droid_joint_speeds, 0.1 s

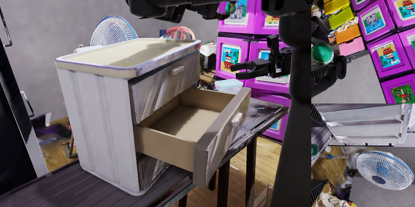R joints 106 -117 -40 -121 -36 -35 -39, 332 -83 182, 69 70 -16, 72 -70 6, 87. L joints 88 128 91 -113 153 35 -4, 359 -79 441, -8 -98 -16, -36 -12 93, 38. Camera -162 733 457, 72 -57 -40, -64 -77 -7

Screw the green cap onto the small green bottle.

[0.45, -0.42, -0.17, 0.16, -0.14, 0.13, -0.60, 0.07, 0.00, 0.00, 0.00, 0.00, 0.00, 0.00, 0.00, 0.70]
